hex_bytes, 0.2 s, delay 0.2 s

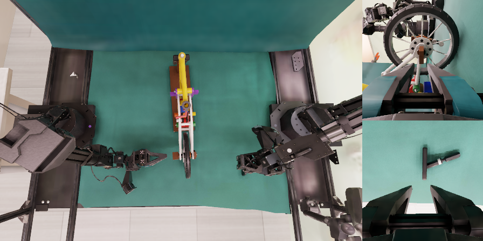R 268 711 -26, -11 96 -24, 99 8 -13, 29. L -52 707 21, 100 1 7, -1 100 -4, 20. Camera 793, 2 97 22, 100 -2 0

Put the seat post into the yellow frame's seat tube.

8038028047F880F80B854800800800800800800A80
